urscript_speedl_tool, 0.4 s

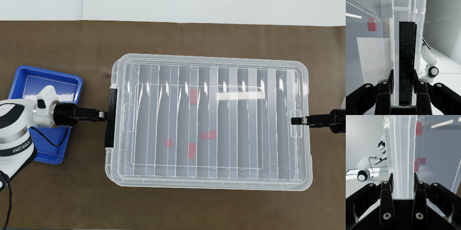R 379 690 63, -98 19 0, 19 98 -2, 38. L -185 686 79, 100 -2 -4, -1 -100 2, 34. Camera 844, 1 99 12, 100 -1 0

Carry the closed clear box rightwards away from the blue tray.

speedl(in_tool([0.002, -0.002, 0.000, 0.01, 0.00, -0.01]), a=5) # right
rq_move(72) # right
speedl(in_tool([0.000, 0.003, -0.001, 0.00, 0.00, 0.01]), a=5) # left
rq_move(70) # left
